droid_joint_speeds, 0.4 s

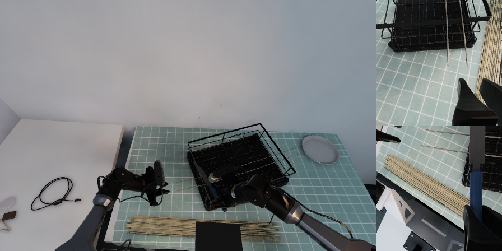R joints 51 80 -69 8 63 19, 190 -45 220, 15 34 -93, 49 -84 -23, 15. L joints 0 70 -46 -45 60 92, 240 159 177, 21 -61 -76, -96 -29 -3, 22. Camera -50 53 925, 63 4 -77, 6 -100 0

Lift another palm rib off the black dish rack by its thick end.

[-0.02, 0.00, 0.00, 0.01, 0.00, -0.02, 1.00, -0.03, -0.01, 0.00, 0.02, -0.01, -0.02, 0.78]
